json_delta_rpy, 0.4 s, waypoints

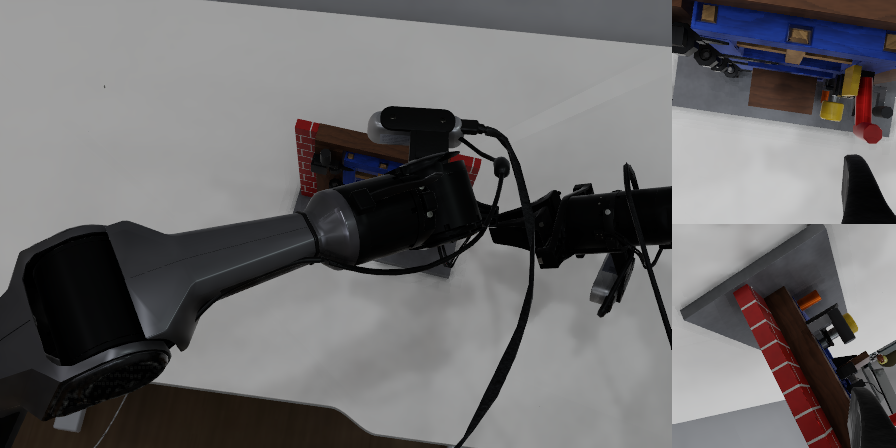R 348 -166 127, 7 80 -60, -80 40 44, 16. L 326 -59 183, 35 1 -93, 6 -100 1, 27. Camera 5 -17 886, 39 5 -92, 13 -99 0

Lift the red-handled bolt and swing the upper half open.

{"right": {"position": {"x": 0.2, "y": 0.0, "z": 0.0}, "rotation": {"roll": 0.1, "pitch": 0.0, "yaw": 0.0}}, "left": {"position": {"x": 13.0, "y": 2.6, "z": -35.0}, "rotation": {"roll": 0.7, "pitch": -0.2, "yaw": -3.7}}}
